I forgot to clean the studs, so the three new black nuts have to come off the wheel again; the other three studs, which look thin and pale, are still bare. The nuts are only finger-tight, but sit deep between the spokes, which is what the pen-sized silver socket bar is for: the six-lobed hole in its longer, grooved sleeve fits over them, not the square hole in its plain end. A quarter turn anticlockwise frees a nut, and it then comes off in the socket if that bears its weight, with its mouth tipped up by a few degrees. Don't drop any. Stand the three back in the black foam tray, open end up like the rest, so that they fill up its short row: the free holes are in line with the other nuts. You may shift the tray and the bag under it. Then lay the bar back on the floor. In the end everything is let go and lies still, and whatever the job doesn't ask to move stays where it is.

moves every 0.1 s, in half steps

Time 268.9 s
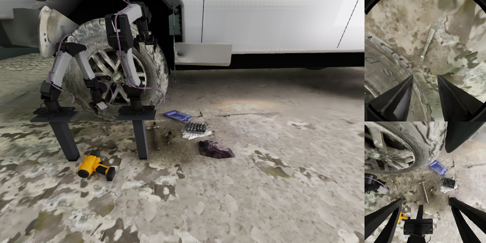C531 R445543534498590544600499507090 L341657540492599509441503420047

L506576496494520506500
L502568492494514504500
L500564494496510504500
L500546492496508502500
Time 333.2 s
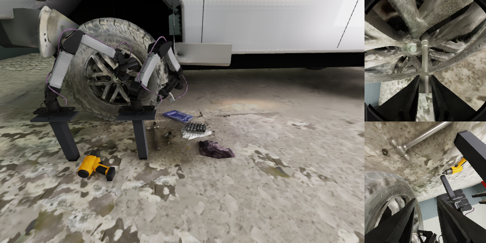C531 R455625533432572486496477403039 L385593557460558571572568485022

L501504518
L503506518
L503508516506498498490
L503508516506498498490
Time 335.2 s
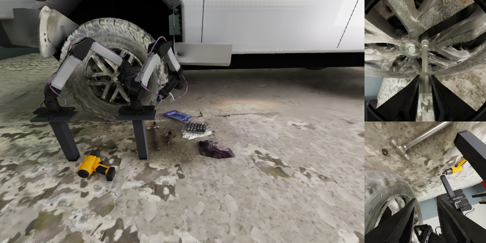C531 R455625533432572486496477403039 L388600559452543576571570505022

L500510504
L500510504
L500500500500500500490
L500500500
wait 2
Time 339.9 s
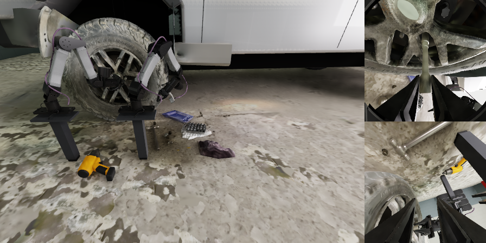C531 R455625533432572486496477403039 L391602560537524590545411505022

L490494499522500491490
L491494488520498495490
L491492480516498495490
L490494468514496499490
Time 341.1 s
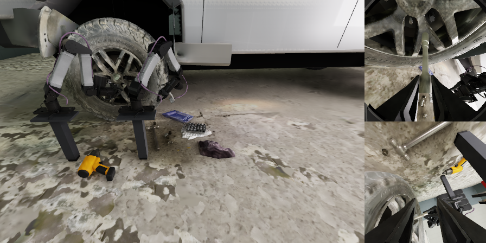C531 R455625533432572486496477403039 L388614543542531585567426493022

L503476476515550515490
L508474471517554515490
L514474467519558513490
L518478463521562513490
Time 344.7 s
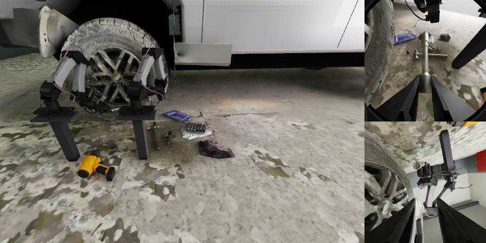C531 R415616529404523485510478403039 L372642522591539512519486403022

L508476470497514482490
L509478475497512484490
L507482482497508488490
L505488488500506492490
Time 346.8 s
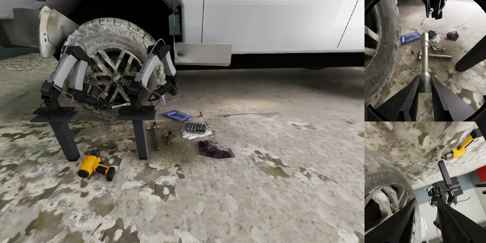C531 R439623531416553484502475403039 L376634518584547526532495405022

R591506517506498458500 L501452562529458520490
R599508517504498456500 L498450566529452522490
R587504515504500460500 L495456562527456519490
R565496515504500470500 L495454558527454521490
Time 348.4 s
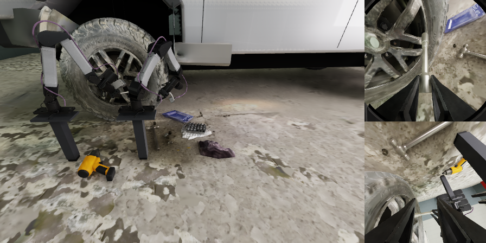C531 R455625533433572485497477403039 L387612532512560579568552449022

L462420538524436545490
L458428530521438551490
L451428525519440555490
L449420523517442557490
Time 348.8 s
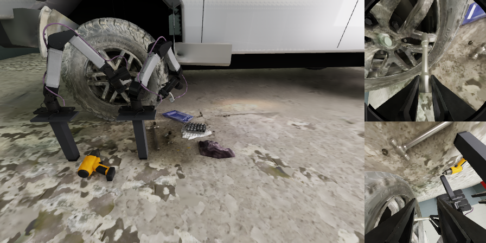C531 R455625533433572485497477403039 L390607536484562577569563464022

L449410521517446559490
L443414529519460553490
L438420535521472547490
L438426539522484543490
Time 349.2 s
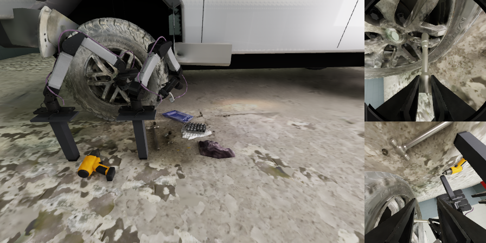C531 R455625533433572485497477403039 L390603538463562569566570473022

L448428543524488537490
L460432546528494531490
L470432542527498527490
L474434541527500525490
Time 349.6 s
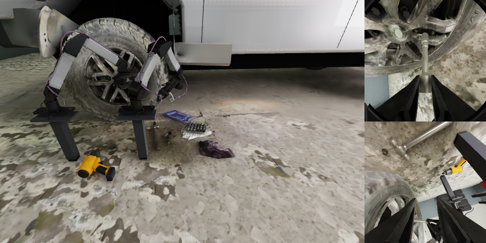C531 R455625533433572485497477403039 L387603541457561567564573475022

L476436543527502525490
L476436545527502525490
L479438547527502523490
L482438543529502522490
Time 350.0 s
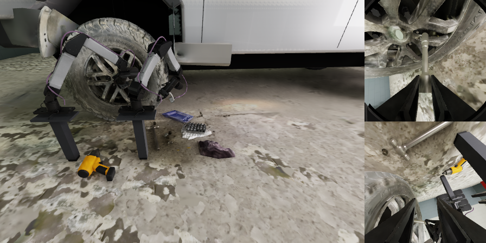C531 R455625533433572485497477403039 L385603544457561566563573474022

L484438537529502520490
L486438533529502520490
L484438531529502520490
L482438529529500522490
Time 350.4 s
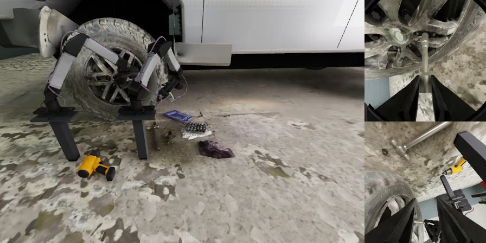C531 R455625533433572485497477403039 L386602545457560567563573474022

L481438527529500522490
L481440525527500521490
L481446523525500519490
L483456519521500517490
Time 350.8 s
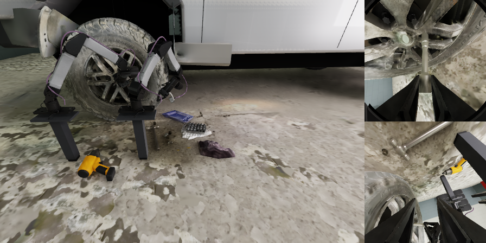C531 R455625533433572485497477403039 L385600546455556570560576477022

L487462515519500513490
L493468512517500509490
L497474510512500507490
L498480506510500503490
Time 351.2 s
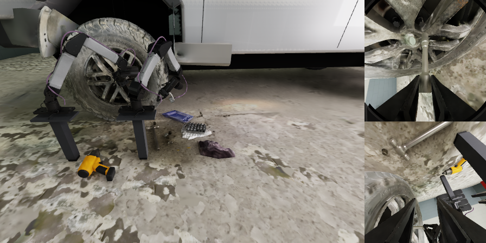C531 R455625533433572485497477403039 L383596548452549573556581482022

L500488504506500502490
L500496500
hold
hold
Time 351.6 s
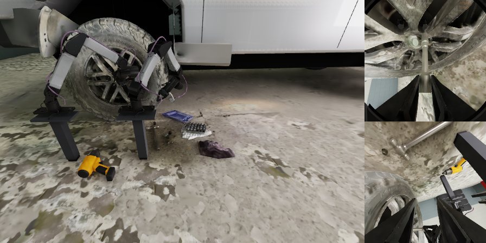C531 R455625533433572485497477403039 L383595548452547574555582484022

hold
L506498508
L513494515
L513494515
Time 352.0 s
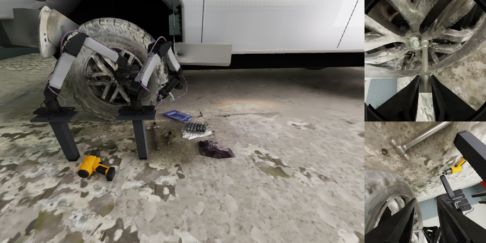C531 R455625533432572485497477403039 L385593549453547574557581485022

L511500519
L503510518496500504490
L501516516494502506490
L499516516494502506490
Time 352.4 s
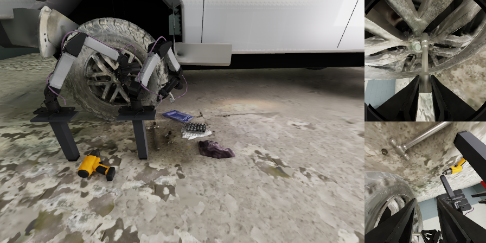C531 R455625533432572485497477403039 L386591552453547575558580486022

L501516518494502506490
L503516518496502504490
L503516520
L503518520
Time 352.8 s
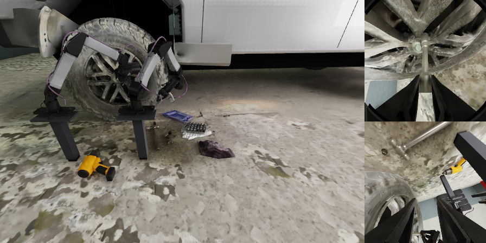C531 R455625533432572485497477403039 L385591553452547574556581484022

L503516520
L503516518
L505516518
L505514518
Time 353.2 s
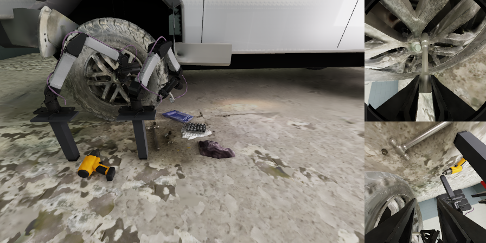C531 R455625533432572485497477403039 L385591553452547574555582483022

L505514518
L505514518
L505510516
L506506504
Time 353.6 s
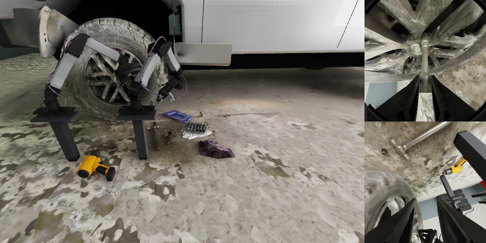C531 R455625533432572485497477403039 L385593556452547574556581485022

L506504496
L506504494
L502502494
L500502496
L500502496
L500502496
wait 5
L498502500
L496500504496500502490
L494500508
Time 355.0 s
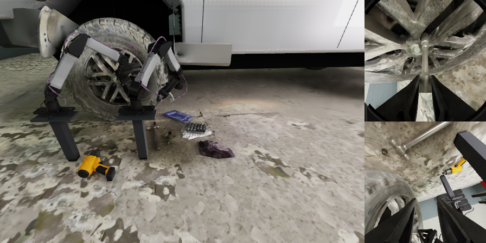C531 R455625533432572485497477403039 L385593556452547574556581484022

L495500512
L497500512
L497500514
L497502516
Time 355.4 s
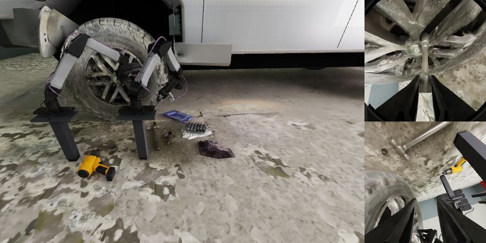C531 R455625533432572485497477403039 L385593556452547574554582482022

L497506520
L499508522
L501508522
L501510520
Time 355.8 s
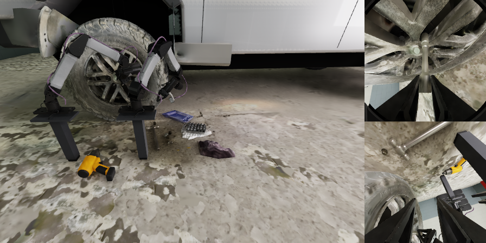C531 R455625533432572485497477403039 L385593557452547574553583482022

L503512520
L503516520
L505518520
L505520518502498494490
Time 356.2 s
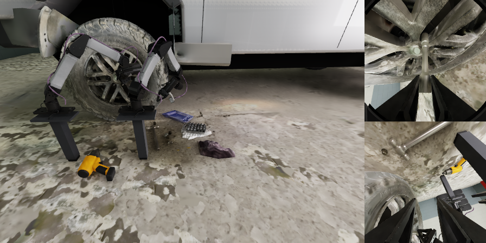C531 R455625533432572485497477403039 L385593557451546574552584482022

L507522518502498492490
L509526516506496492490
L511530513508494492490
L511532513512492491490
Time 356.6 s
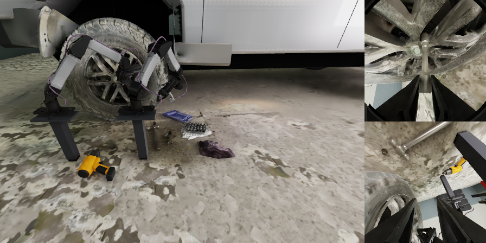C531 R455625533432572485497477403039 L385594557450544575550585484022

L511534513513492489490
L511534511513492489490
L511532511513492487490
L511532511513490487490
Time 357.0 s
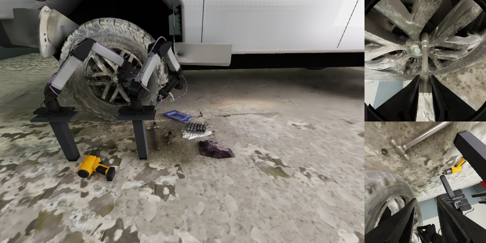C531 R455625533432572485497477403039 L386596556448537577549587491022

L511532511513490487490
L511532511513490489490
L509530510513492489490
L507526510509492489490
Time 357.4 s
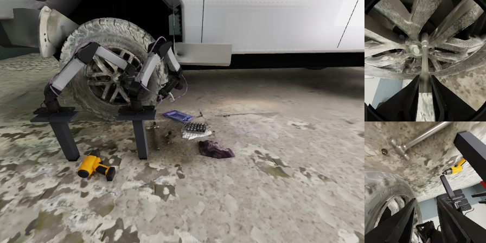C531 R455625533432572485497477403039 L388599556445531578549587500022

L504520508505494490490
L502516508501496490490
L500514508499496490490
L500500500500500500490
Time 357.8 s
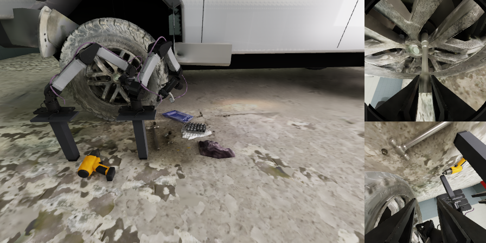C531 R455625533432572485497477403039 L388600556445530578550587502022

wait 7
L500500502502498500490
hold
L498498502502496506490
L496498502501498512490
L494496500499498518490
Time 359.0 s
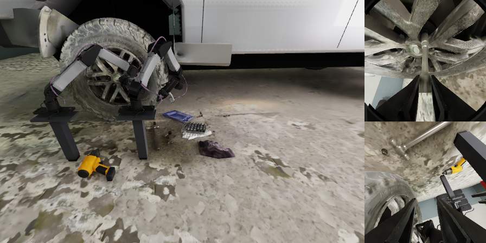C531 R455625533432572485497477403039 L388600556443529577548588503022

L490494501497500522490
L490494501499500512490
L490494499500500502490
L490494501502500492490
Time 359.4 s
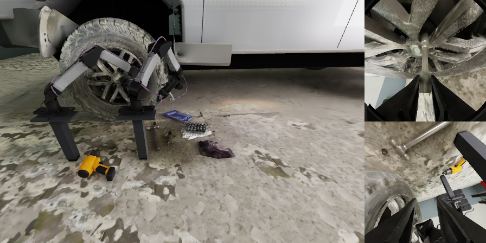C531 R455625533432572485497477403039 L388600557442526578544590503022

L492494500503500484490
L494490500501498474490
L494488502498498470490
L494486502498498468490
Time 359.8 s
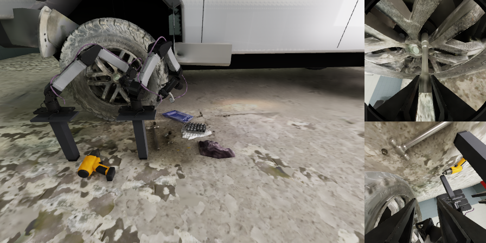C531 R455625533432572485497477403039 L388601556445527579551586506022

L494486506498498466490
L495486510498498466490
L495486512498498466490
L495486512498498466490
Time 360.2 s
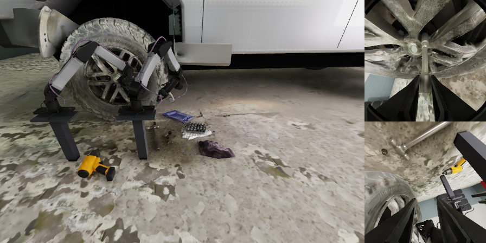C531 R455625533432572485497477403039 L388601556449533579561579507022

L495486512498498466490
L493486514497498480490
L493486514496498494490
L493488512494498506490
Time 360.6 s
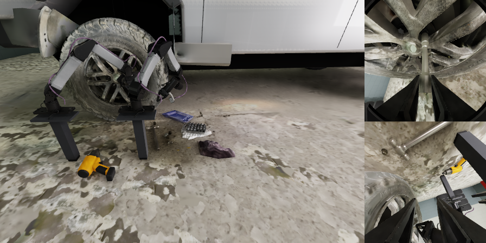C531 R455625533432572485497477403039 L388601556451536579565576506022

L493486512493498514490
L493490512495498518490
L493494510497498520490
L493496510499498514490
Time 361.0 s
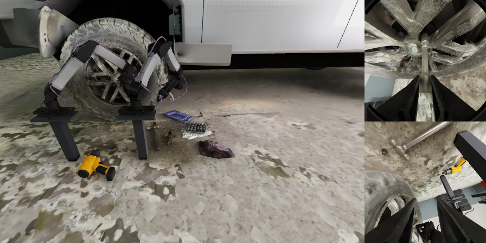C531 R455625533432572485497477403039 L388600556448535578559581503022

L492496508500498508490
L492496508
L492496506
L492496508
L492496508
L500500500500500500490
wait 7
L500500500501498490490
L500498502505498482490
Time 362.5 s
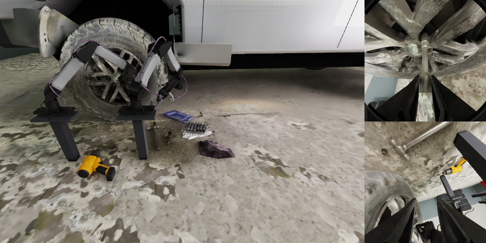C531 R455625533432572485497477403039 L388600556447534578556582503022

L498498500504496472490
L496496500506496464490
L496490500504498458490
L496486502502498456490
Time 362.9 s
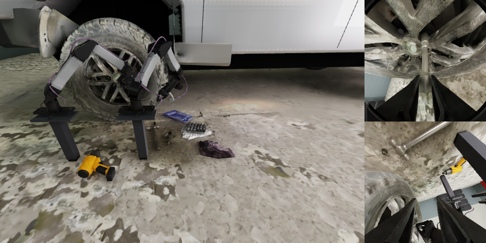C531 R455625533432572485497477403039 L388601556450535579564577507022

L496484506500498460490
L496484508500498466490
L496486506500498470490
L494486508500498470490
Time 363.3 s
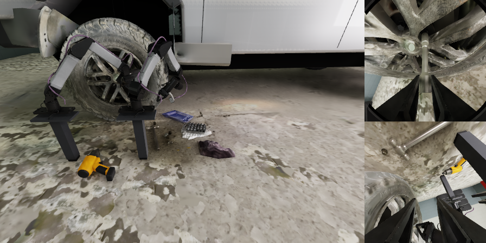C531 R455625533432572485497477403039 L388601556455540580573568508022

L494484508500498468490
L494484508500498466490
L494484508500498466490
L494486508500498466490
